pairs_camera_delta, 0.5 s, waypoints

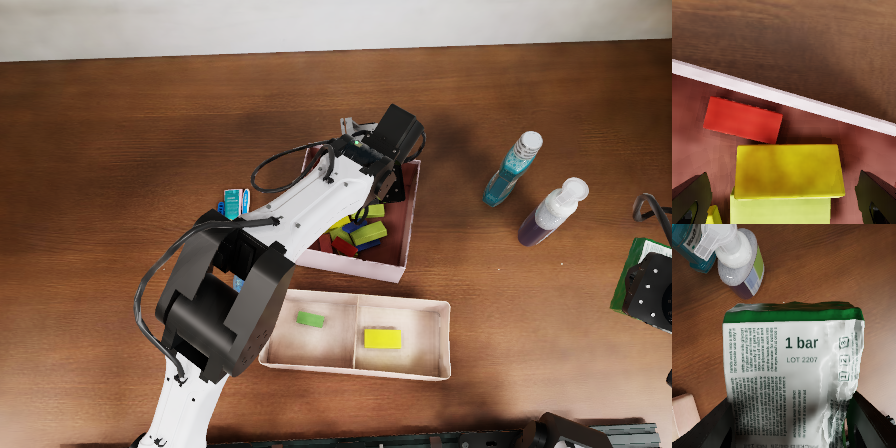R 353 68 529, 18 -7 98, 92 36 -15, 49. L 52 -63 830, 5 0 100, 99 -12 -5, 72. Camera 794, -1 -37 -93

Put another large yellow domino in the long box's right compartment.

R: position x=+0 y=+0 z=+0 rotation rx=-0.1 ry=+0.0 rz=-0.1 grip=-13 | L: position x=+4 y=+14 z=+7 rotation rx=-1.7 ry=+0.9 rz=+0.8 grip=+1
